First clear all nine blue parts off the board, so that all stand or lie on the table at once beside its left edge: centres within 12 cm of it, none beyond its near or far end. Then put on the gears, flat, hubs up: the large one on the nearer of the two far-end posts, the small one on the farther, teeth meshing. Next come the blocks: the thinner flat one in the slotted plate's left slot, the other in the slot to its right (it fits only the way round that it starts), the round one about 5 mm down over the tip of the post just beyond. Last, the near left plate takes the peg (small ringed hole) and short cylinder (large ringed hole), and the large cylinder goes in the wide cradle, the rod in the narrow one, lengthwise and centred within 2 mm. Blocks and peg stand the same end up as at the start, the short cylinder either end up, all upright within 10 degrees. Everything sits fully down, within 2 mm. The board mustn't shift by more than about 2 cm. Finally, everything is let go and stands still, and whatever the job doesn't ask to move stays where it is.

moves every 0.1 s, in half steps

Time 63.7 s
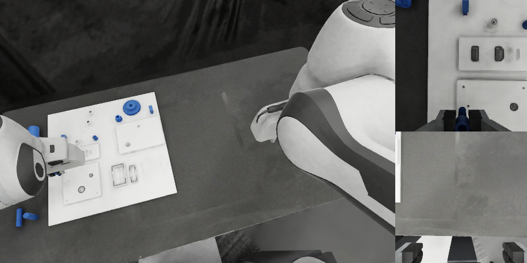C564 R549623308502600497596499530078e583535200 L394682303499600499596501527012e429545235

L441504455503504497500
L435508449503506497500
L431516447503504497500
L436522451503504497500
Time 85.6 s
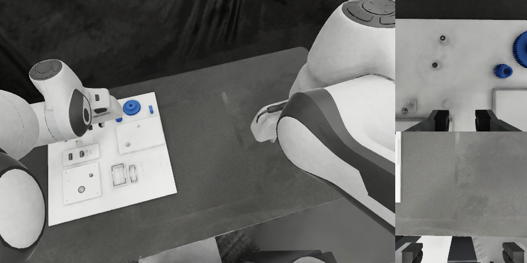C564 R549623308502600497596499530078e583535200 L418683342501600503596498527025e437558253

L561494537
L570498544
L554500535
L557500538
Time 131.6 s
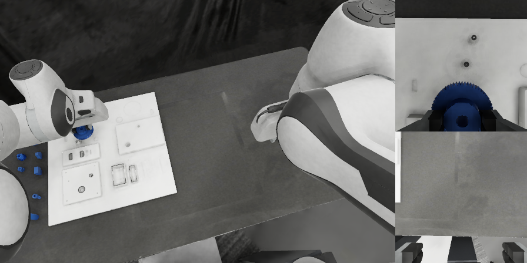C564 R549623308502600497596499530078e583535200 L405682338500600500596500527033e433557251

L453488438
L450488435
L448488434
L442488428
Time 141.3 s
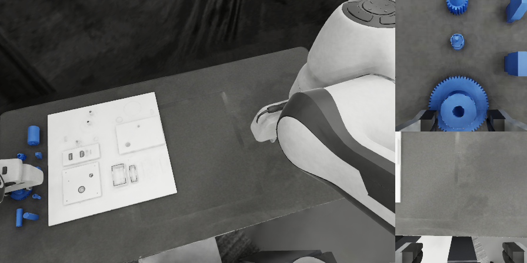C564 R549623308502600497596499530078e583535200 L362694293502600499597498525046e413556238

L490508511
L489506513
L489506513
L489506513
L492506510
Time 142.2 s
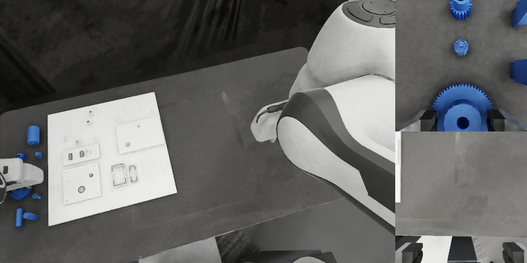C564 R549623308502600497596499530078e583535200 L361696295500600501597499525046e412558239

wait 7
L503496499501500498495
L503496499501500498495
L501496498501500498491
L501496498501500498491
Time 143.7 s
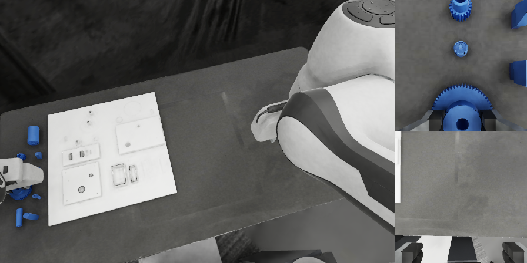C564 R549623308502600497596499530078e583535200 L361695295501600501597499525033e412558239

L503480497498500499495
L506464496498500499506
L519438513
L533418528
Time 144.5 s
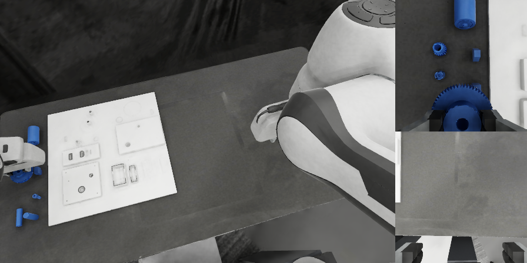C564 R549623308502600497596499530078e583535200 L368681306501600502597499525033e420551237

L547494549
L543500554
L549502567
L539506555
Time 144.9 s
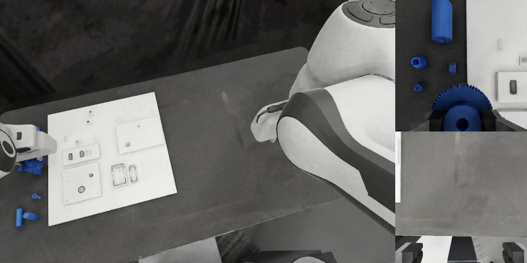C564 R549623308502600497596499530078e583535200 L376679313501600502597498525033e423551239

L540510562
L542514565
L545516574
L535516560
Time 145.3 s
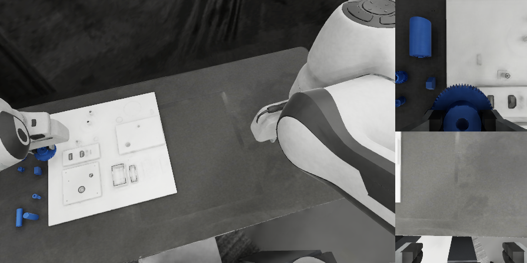C564 R549623308502600497596499530078e583535200 L383679322501600502597498525033e426552242

L537516565
L540516568
L545516578
L534516562
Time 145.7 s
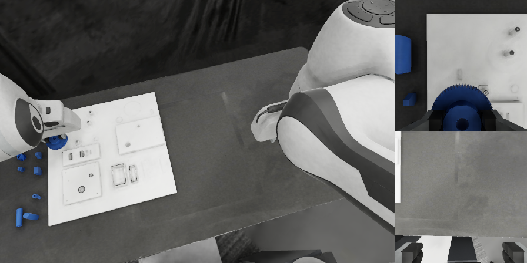C564 R549623308502600497596499530078e583535200 L390679331501600502597498525033e428555246

L537518565
L540518568
L544516576
L547520579
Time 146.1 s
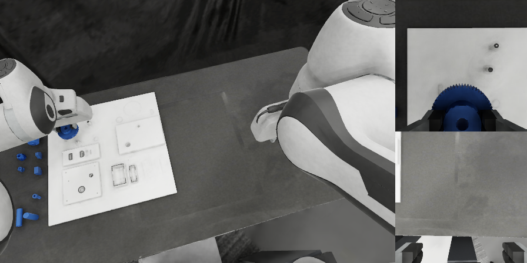C564 R549623308502600497596499530078e583535200 L397679340502600502597498525033e430558250

L544522576
L537526565
L525526553
L515532539
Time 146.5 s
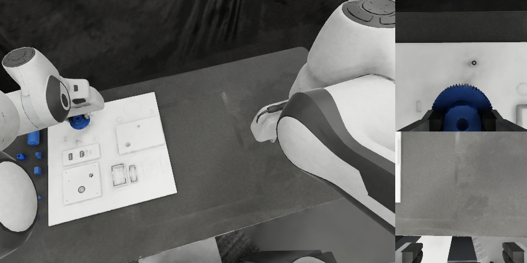C564 R549623308502600497596499530078e583535200 L403680348502600502597498525033e432561254

L507536530
L503538522
L504538520
L504534518
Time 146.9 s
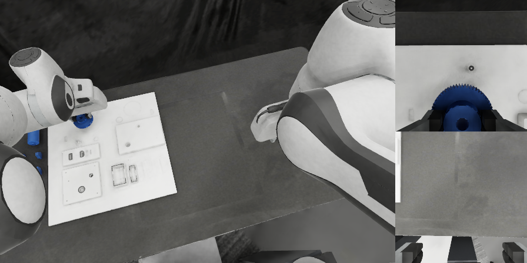C564 R549623308502600497596499530078e583535200 L404683350502600502597498525033e432564256

L503532516
L504532514
L502532513
L500526513
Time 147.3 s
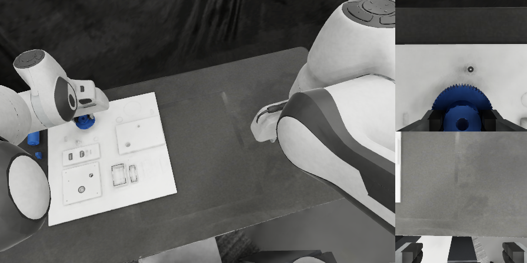C564 R549623308502600497596499530078e583535200 L404685350502600501597498525033e432566257

L500522513
L500518513
L501516511
L501514511
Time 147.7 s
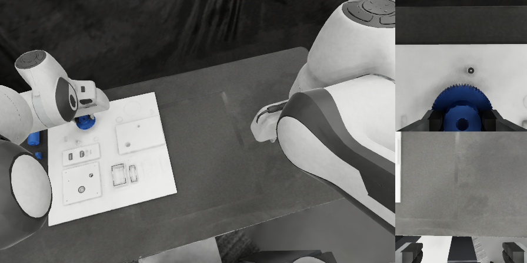C564 R549623308502600497596499530078e583535200 L404686351502600501597498525033e432567258

L501514511
L500510506
L497506503
L496502501
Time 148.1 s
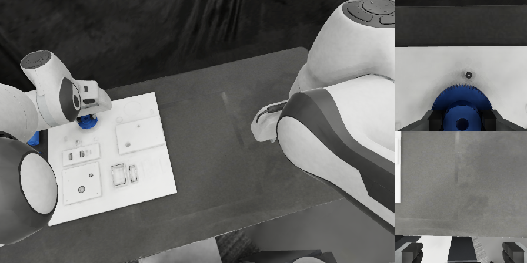C564 R549623308502600497596499530078e583535200 L405688352501600500597499525033e432569259

L496498499
L497496497
L499496496
L501496496
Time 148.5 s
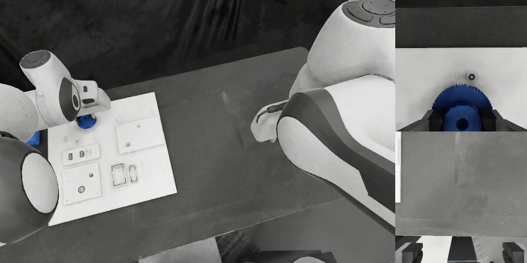C564 R549623308502600497596499530078e583535200 L404688352501600500597499525033e432569260

L503496497
L503496497
L503496497
L501496496
L501496498
L501496498
L501498498
L501502498
L501504498
L501508498
L501510498
L501512498
L501512498
L501512498
L501512498
L501512498
L501510498
L500508500
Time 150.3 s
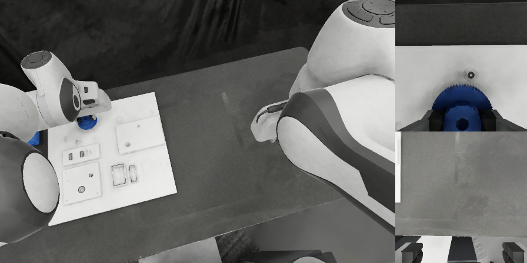C564 R549623308502600497596499530078e583535200 L404689352501600500597499525033e432569260

L500506500
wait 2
L499500502
L499496502
L499492502
L499486502
L499488502
L499490502
L499490502
L499490502
L499490502
L499490502
L499490502
L499490502
L499492502
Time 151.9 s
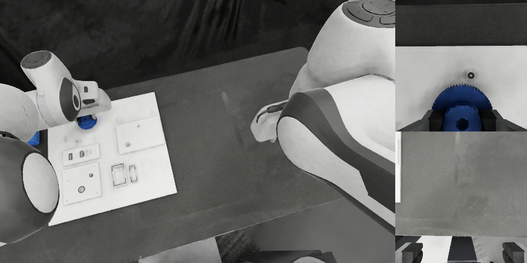C564 R549623308502600497596499530078e583535200 L404688352501600500597499525033e432569260

L500496500
hold
hold
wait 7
L500502500
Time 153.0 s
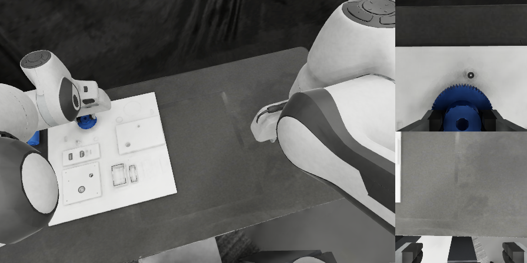C564 R549623308502600497596499530078e583535200 L404688352501600500597499525033e432569259

L500504500
L500506500
L499508502
L499508502
L499510502
L499510504
L499508504
L498508506
L498508506
L498508506
L498508506
L498506506
L499504504
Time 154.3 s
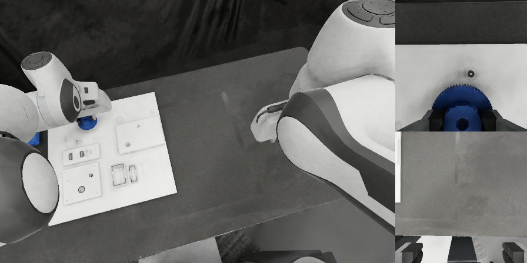C564 R549623308502600497596499530078e583535200 L404689351501600500597499525033e432569260

L499504504
L499504504
hold
hold
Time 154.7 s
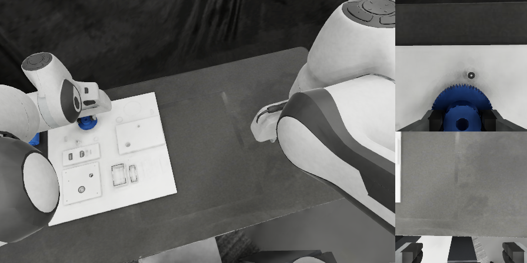C564 R549623308502600497596499530078e583535200 L404690352500600501597499525033e432569260

hold
L500504500
L500508500
L500510500
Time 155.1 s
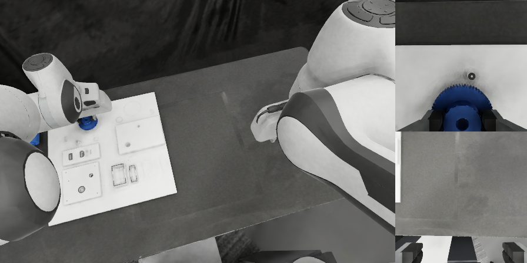C564 R549623308502600497596499530078e583535200 L404691352501600500597499525033e432570260

L500512500
L500512500
L500512500
L500512500
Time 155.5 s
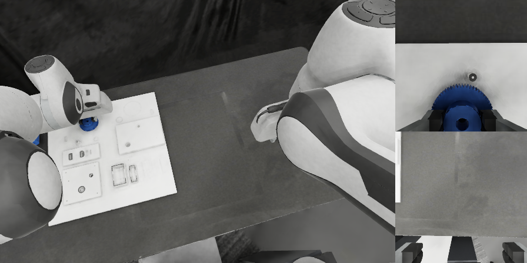C564 R549623308502600497596499530078e583535200 L404693352501600500597499525033e432571261

L500512500
L500508500
L500504500
hold
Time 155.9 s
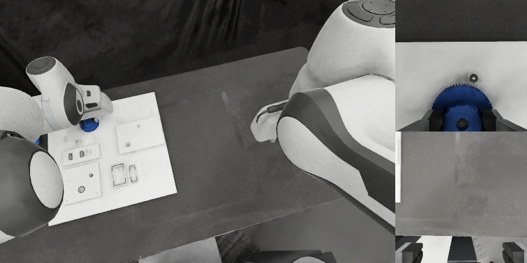C564 R549623308502600497596499530078e583535200 L404694352501600500597499525033e432572261

hold
L500500500503500499514
L500500500503500499513
L500500500503500499510
hold
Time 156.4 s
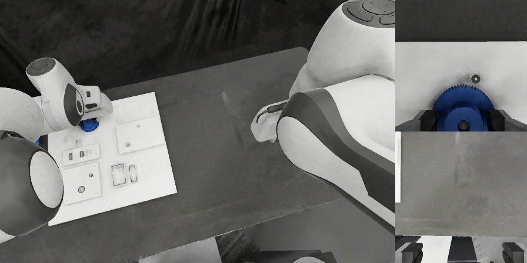C564 R549623308502600497596499530078e583535200 L404694352501600500597499526046e431573261

L502496501
L502496501
L503478497
L502462494
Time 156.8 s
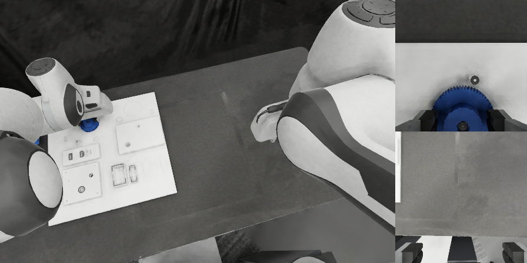C564 R549623308502600497596499530078e583535200 L404694352501600501597499526046e431572261

L486438485
L469418473
L446428454
L430442437
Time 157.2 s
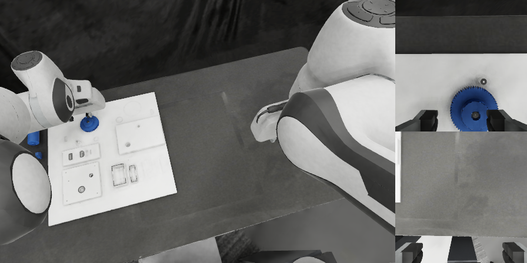C564 R549623308502600497596499530078e583535200 L398686352500600504597499526046e430568258

L427462429492500497500
L426478425492500497500
L427486427492502497500
L430488430494502498500
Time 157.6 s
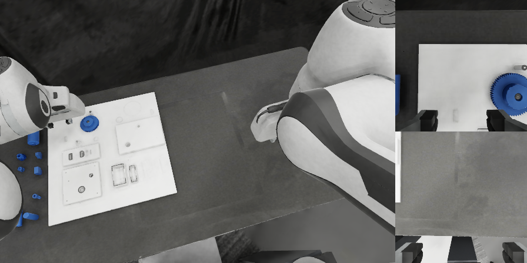C564 R549623308502600497596499530078e583535200 L385684344500600503597499526046e425565254

L430488432494502498500
L428486432
L429486434
L427488434496500499495
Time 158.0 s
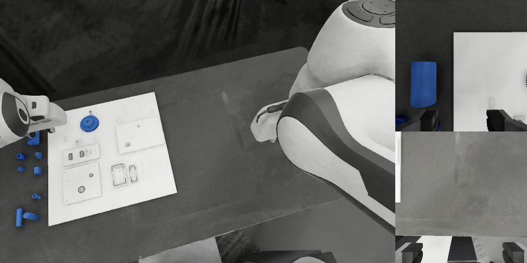C564 R549623308502600497596499530078e583535200 L373684336501600502597499526044e420565251

L427490434496500499495
L432492437496502499491
L437498441496502499491
L448502449496502499495
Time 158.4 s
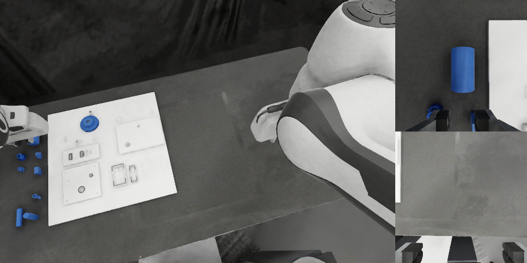C564 R549623308502600497596499530078e583535200 L361684328501600502597499526026e415564248

L457506458496502499505
L470508469
L480514477
L485520482
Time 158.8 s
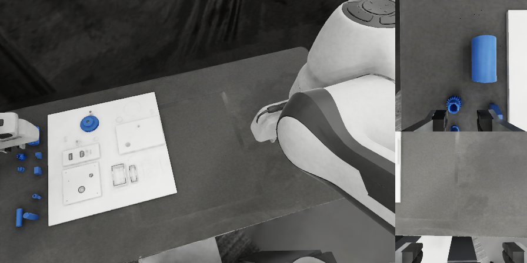C564 R549623308502600497596499530078e583535200 L356685324501600502597499526028e413565246

L488522485
L487522489
L486520491
L487520496
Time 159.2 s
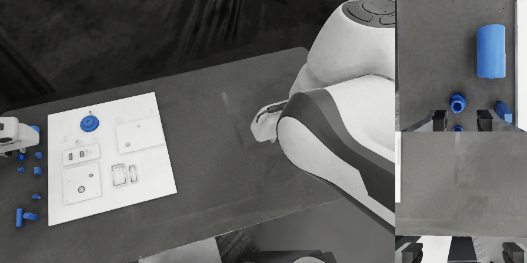C564 R549623308502600497596499530078e583535200 L355688322502600501597498525028e412566247

L488520498
L489518501
L491514503
L491508503
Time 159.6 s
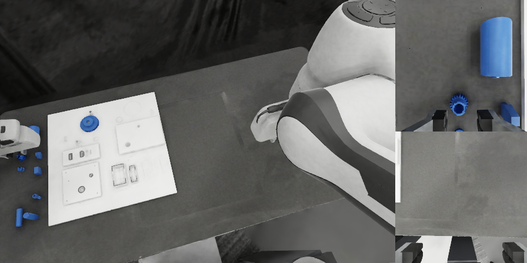C564 R549623308502600497596499530078e583535200 L355690321502600501597498525028e411567247

L491504503
L491502503
L491502503
L493502502
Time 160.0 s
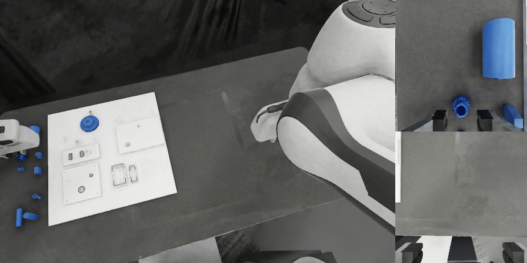C564 R549623308502600497596499530078e583535200 L354690321501600501597498525028e411568247

L497502503
L499502502
hold
hold
